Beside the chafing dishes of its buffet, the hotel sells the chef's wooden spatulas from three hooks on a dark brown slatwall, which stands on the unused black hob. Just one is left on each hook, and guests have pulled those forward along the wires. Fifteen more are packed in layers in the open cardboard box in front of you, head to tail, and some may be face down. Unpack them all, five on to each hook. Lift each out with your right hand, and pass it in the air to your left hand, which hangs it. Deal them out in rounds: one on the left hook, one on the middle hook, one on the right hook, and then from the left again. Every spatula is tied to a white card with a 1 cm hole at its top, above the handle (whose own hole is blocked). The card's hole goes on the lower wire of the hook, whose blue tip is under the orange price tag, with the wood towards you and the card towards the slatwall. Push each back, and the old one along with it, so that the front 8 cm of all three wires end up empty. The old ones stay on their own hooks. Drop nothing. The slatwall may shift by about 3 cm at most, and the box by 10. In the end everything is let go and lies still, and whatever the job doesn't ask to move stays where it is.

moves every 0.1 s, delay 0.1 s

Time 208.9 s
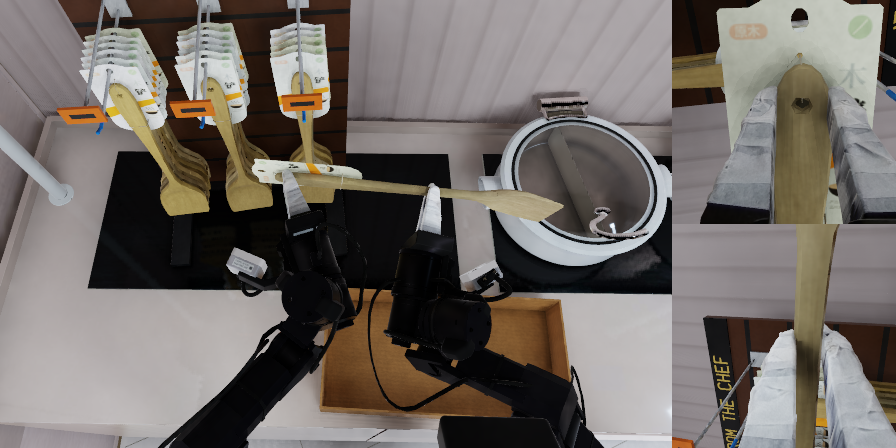C565 R535651335522482596493598520015 L483647337467488594507401490025

hold
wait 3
R500500500500500500536
R500500500500500500536
R500500500500500500527
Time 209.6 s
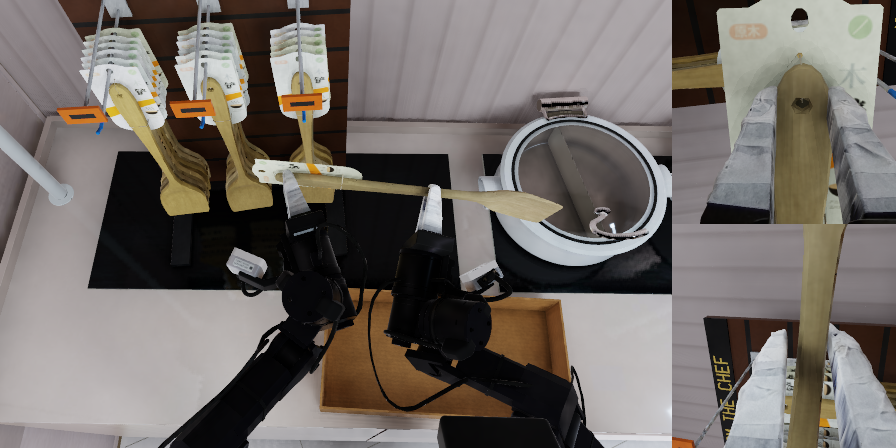C565 R535650335522482596493598520043 L484648337467489594508401491025

R499501501500500500507
hold
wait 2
R500500497
R501501494
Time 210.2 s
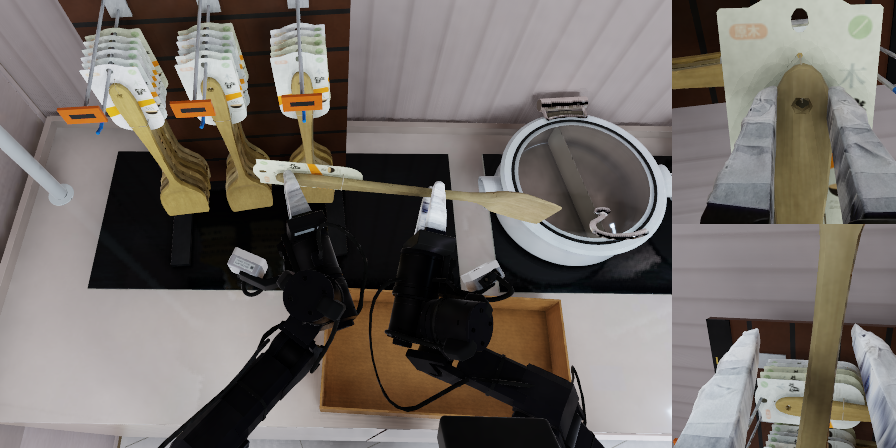C565 R536650334522482596492598520050 L484648337467489594508401491025

R502502487500499497500 L498499500500498500490
R504501483500499494500 L496500500500496500490
R503489492503495479500 L484502500498487501490
R500480505505492465500 L473505500496478502490
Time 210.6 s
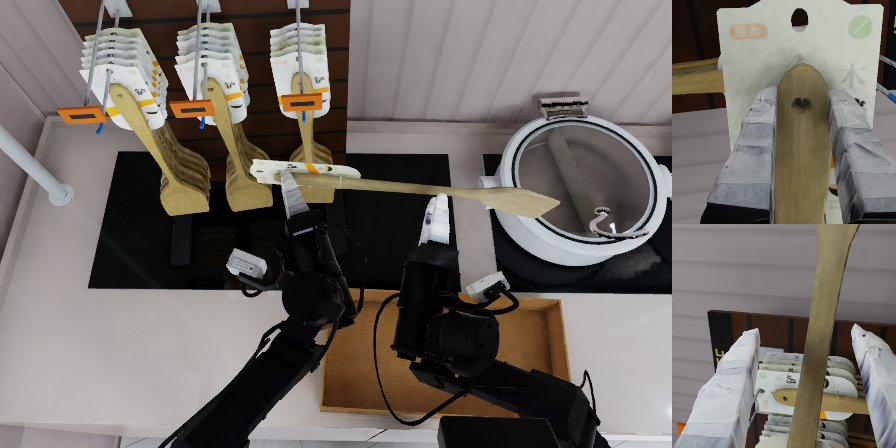C565 R536649330518479596501598522050 L482647337463489592508401491025

R501482514503491456500 L472507498494476503490
R500486517502490453500 L475508496493478503490
R499497510500488452540 L483506494492485506490
R501504505498487453540 L488503493491491508490
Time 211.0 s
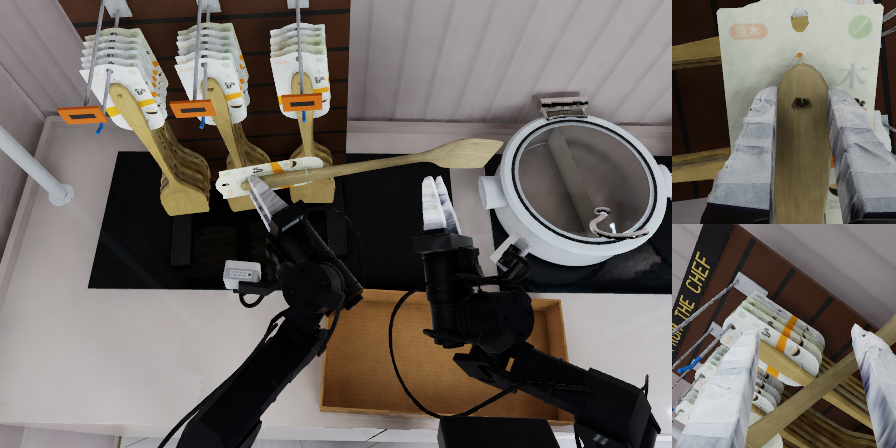C565 R533642334482474595560574532064 L470649335435493576516402506025

R507511494497485453536 L497498492490499512490
R513515487497485454517 L502492490490505516490
R519519478498484456507 L508485487492512520490
R522524472498482456500 L513481485493517523490
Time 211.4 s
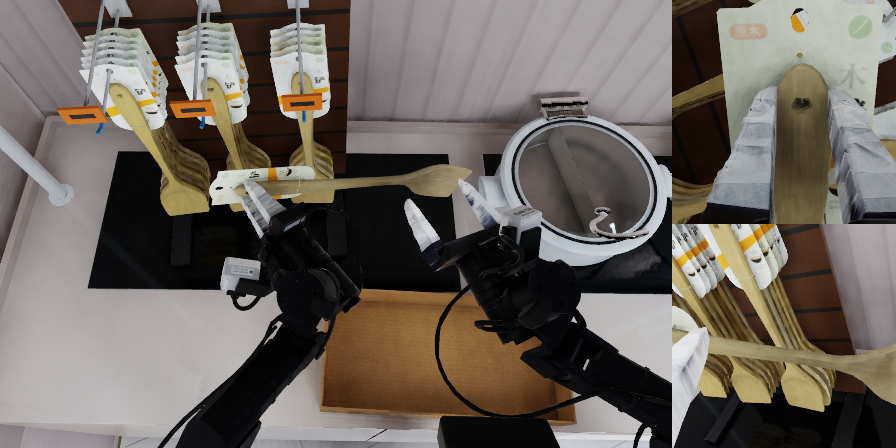C565 R535647330453497588584530546100 L470649333438491578537409519025

R526530467498478458500 L518480484494518527490
R529533464497475460500 L521480483495517530490
R533539462495472464500 L524482488497514533490
R532542460492469468500 L525483493498511535490
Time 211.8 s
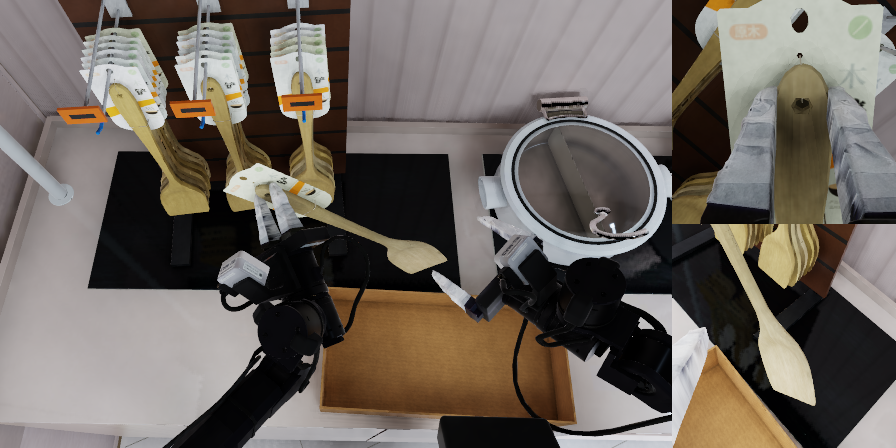C565 R545663313432540561559481578100 L480641328469476592580440511025

R532542460488467476500 L525485503499505537490
R531539459485466482500 L525487511501500538490
R526528469486475490500 L520490524502497531490
R520517477486482497500 L516497536500496525490
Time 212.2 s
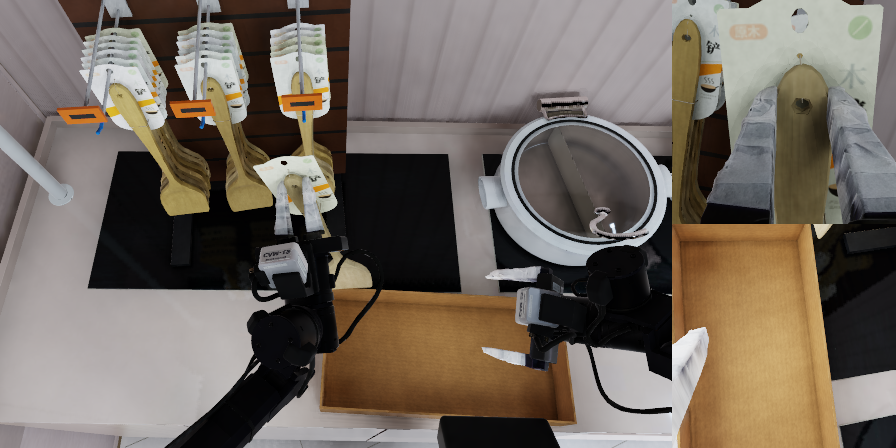C565 R555677297427565521514484598100 L489635330487464592598482507025

R511507489492491500500 L508503535499497514490
R505503499497499499500 L502505529499498505490
L500505517
L500503507
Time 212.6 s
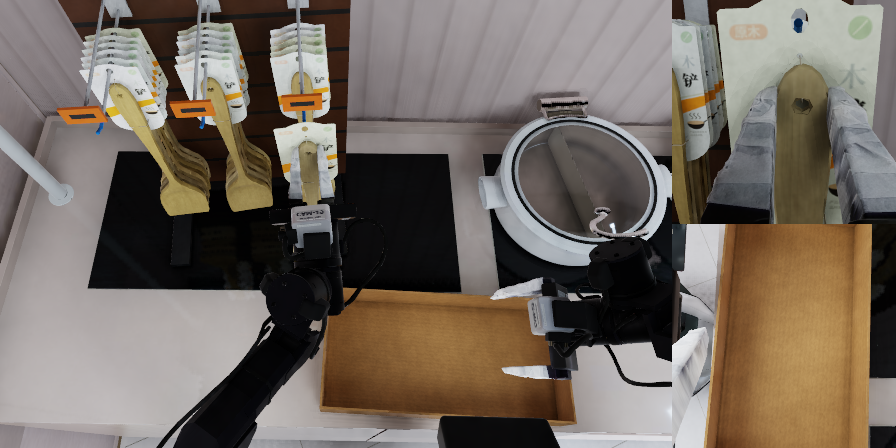C565 R559679292425566506502493600100 L492635341490462592599500510025

L501501502
hold
hold
hold
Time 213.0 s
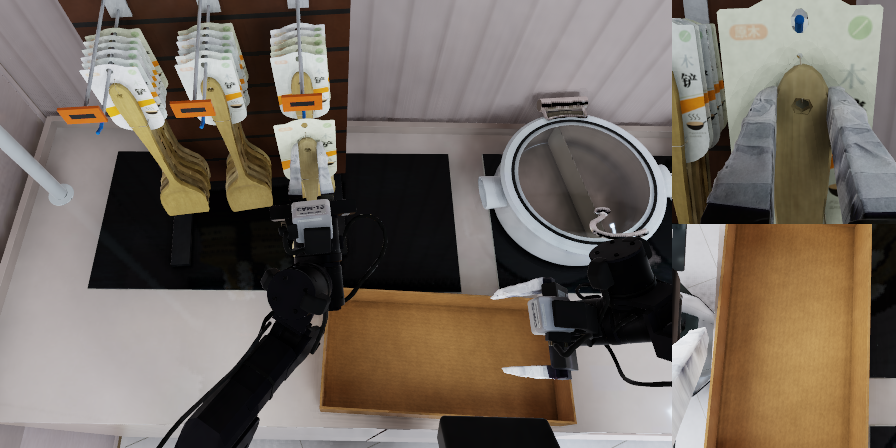C565 R559679292426567506502493600100 L492635342490462592599500510025

hold
L500500501
L500500502
L500500504
L500500505
L500502505
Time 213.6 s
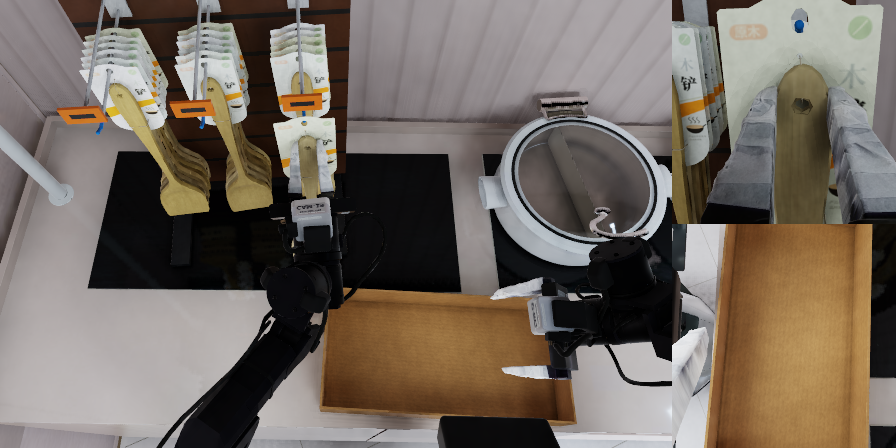C565 R559679292426567506502493600100 L492634342490462592599500510025

L499502505
L499502505
L499502505
L500503505
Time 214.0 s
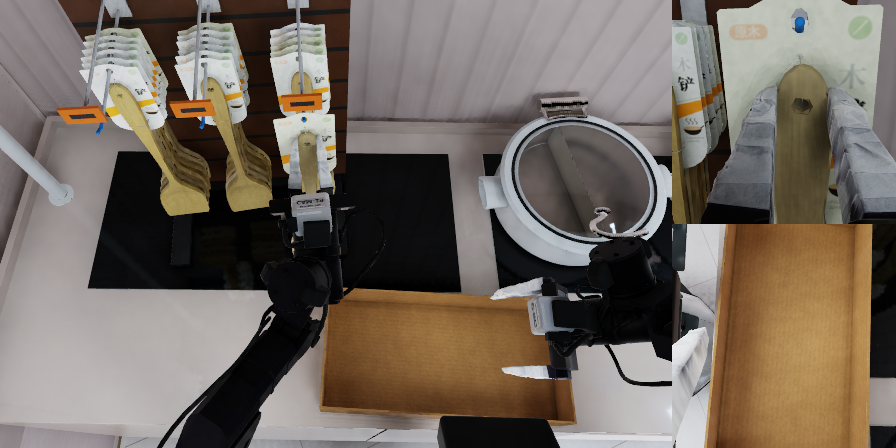C565 R559679292426567506502493600100 L491635344490462592599500510025

L499503506
L500502504
L499501502
hold
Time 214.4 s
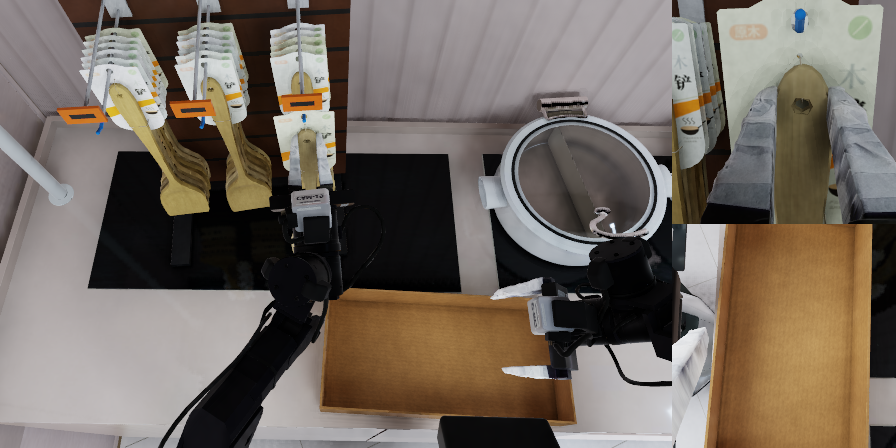C565 R559679292426567506502493600100 L491635345490462592599500510025

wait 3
L500503503500500500507
L500505505
L499506508500500500517
L499506510499500500517
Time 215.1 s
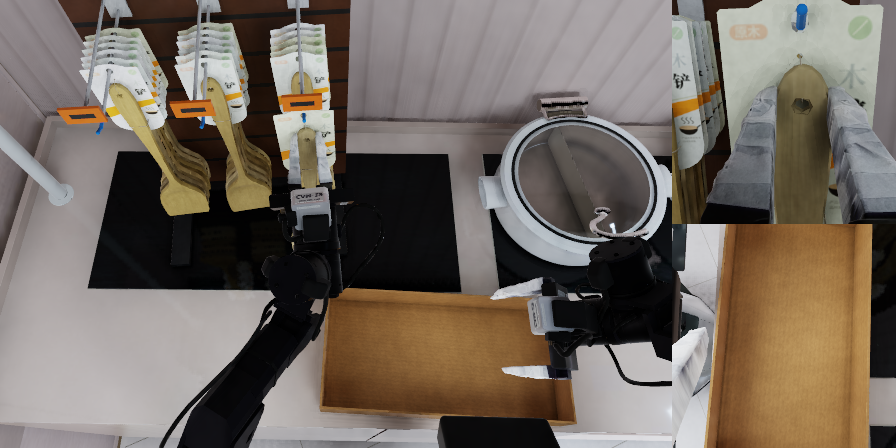C565 R559679292426567506502493600100 L491636346491461592599500510028

L497504520500500501510
L497503529501500501500
L494505539505498501500
L495507544508498502500
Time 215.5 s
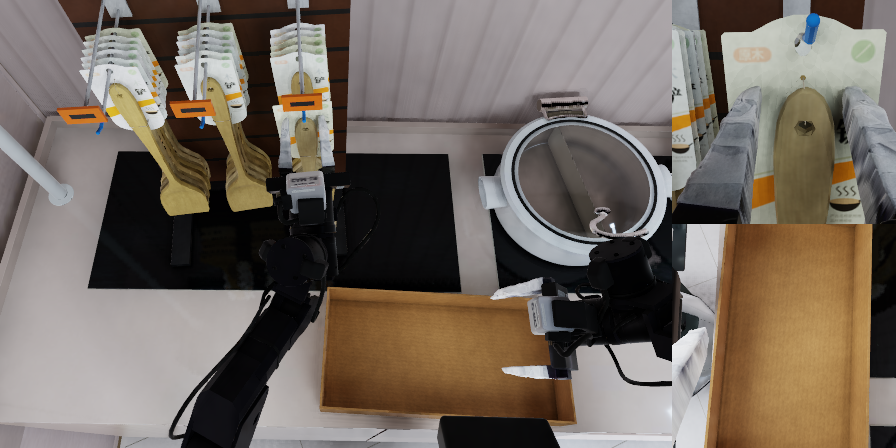C565 R559679292426567506502493600100 L490634353491457590600499509041

L495510545509499503500
L496511544509499503500
L497512536505498502500
L499513528502499501500
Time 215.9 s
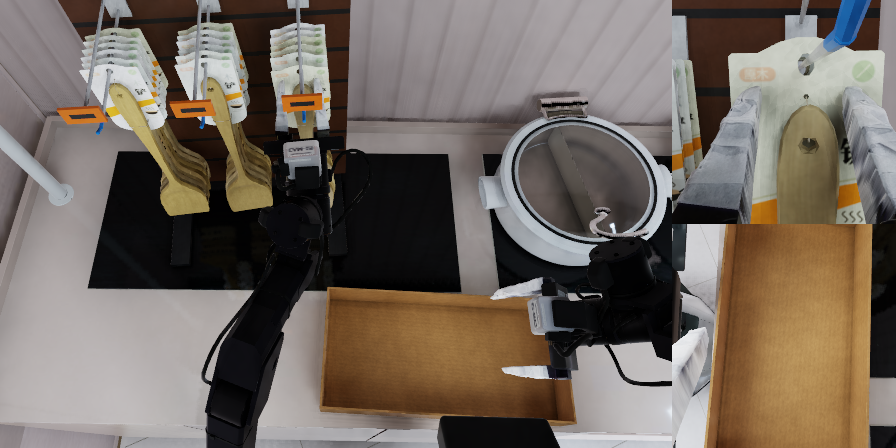C565 R559679292426567506502493600100 L488632366492444582600499510041

L500512518
L500511513
L501510498495499501500
L503510485493499500500
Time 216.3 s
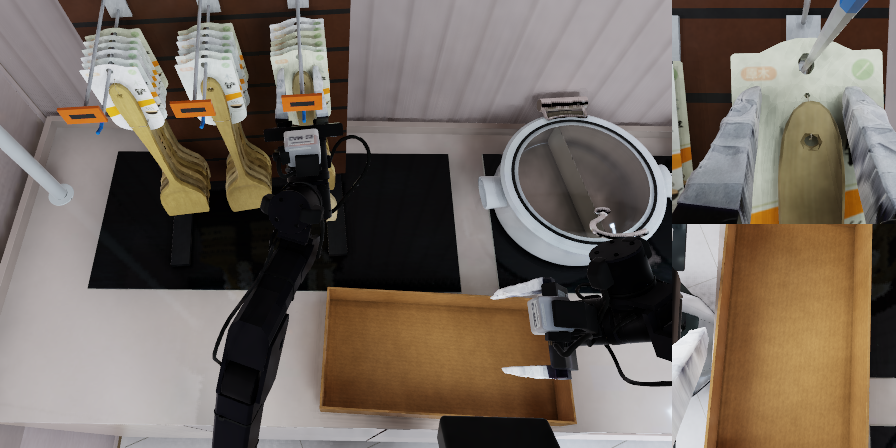C565 R559679292426567506502493600100 L488633371492441581600499510041

L506504458491500499509
L510494434492501499509
L510483419493501498505
L508479416493501497500
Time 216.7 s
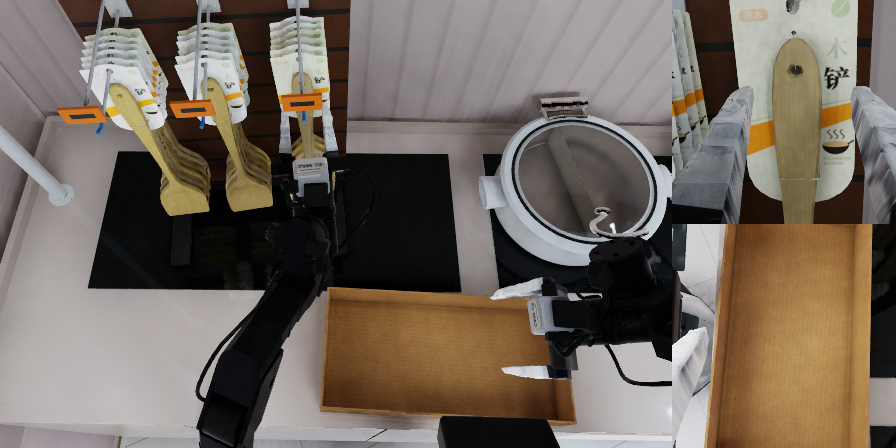C565 R559679292426567506502493600100 L490640358491455589599502512049

L506480433495502497500
L504483451497503498500
L501491474
L500498490
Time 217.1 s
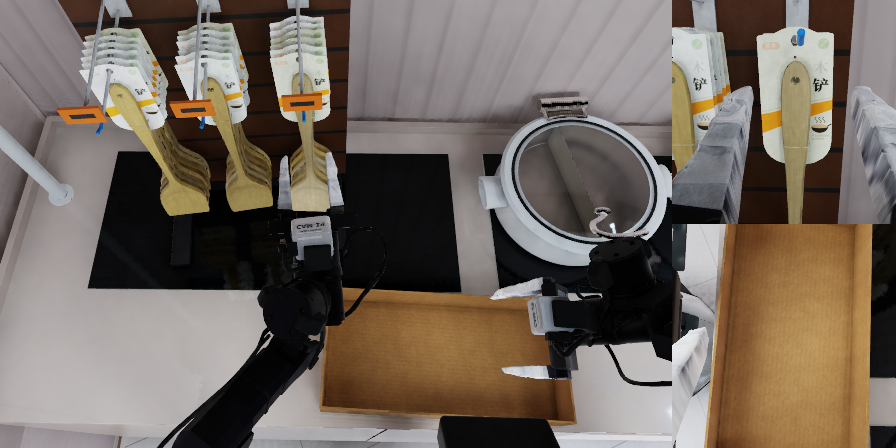C565 R559679292426567506502493600100 L492632334491460591599499510049

L500502498
L501503500
L501503500
L501503500
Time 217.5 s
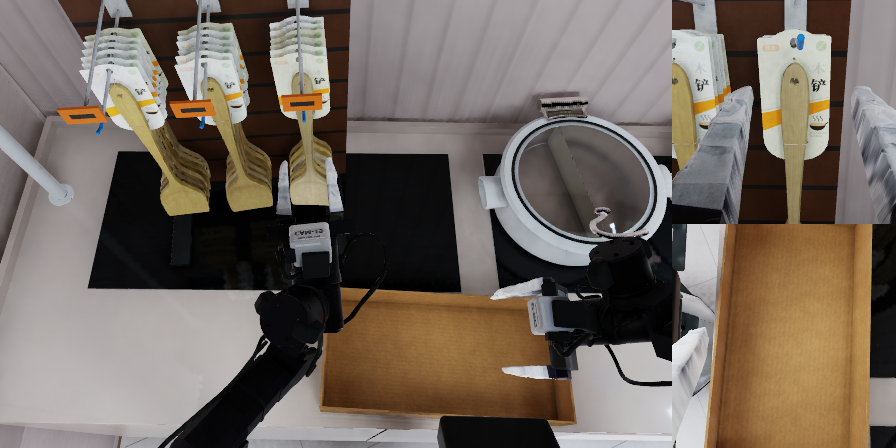C565 R559679292426567506502493600100 L492633334491461591600500510049

L501502500
hold
hold
hold
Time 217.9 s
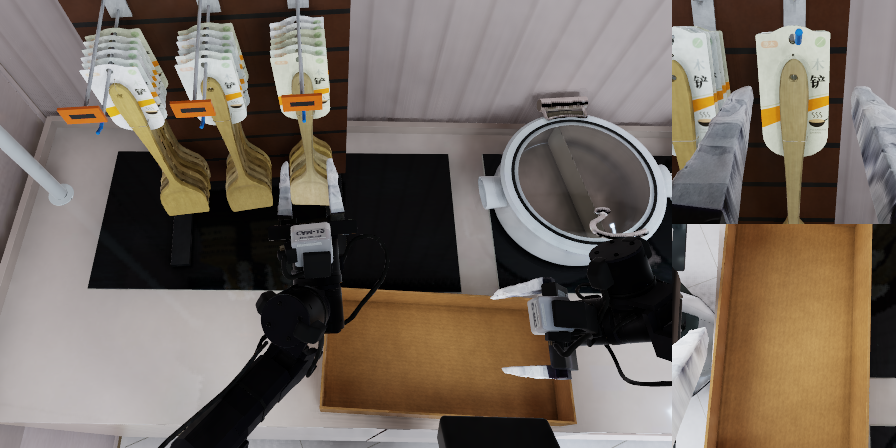C565 R559679292426567506502493600100 L492633334491461592600500510049

hold
hold
hold
hold
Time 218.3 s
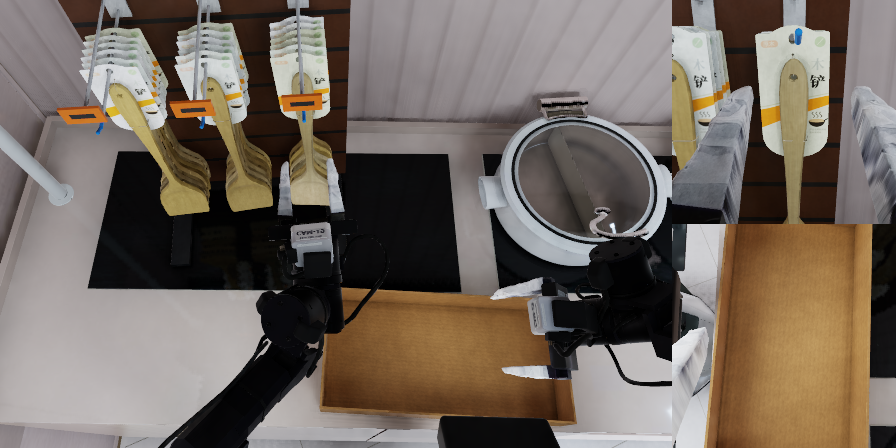C565 R559679292426567506502493600100 L492633334491461592600500510049

hold
hold
hold
hold
